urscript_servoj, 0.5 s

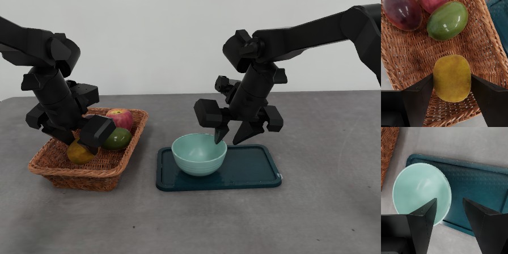R joints 23 123 100 -47 -10 12, 441 -84 75, 24 29 -92, 26 -94 -23, 41. L joints -8 112 84 -45 7 21, 427 224 75, 28 -16 -95, -51 -86 0, 50. Camera -210 29 458, 88 -5 -47, -5 -100 0
servoj([0.4040, 2.1385, 1.7421, -0.8240, -0.1713, 0.2040]) # right
rq_move(134) # right
servoj([-0.1364, 1.9489, 1.4653, -0.7785, 0.1225, 0.3735]) # left
rq_move(108) # left

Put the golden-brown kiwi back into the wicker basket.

servoj([0.4133, 2.1922, 1.7306, -0.7572, -0.1684, 0.2124]) # right
rq_move(255) # right
servoj([-0.1374, 1.9900, 1.4041, -0.6826, 0.1231, 0.3722]) # left
rq_move(39) # left
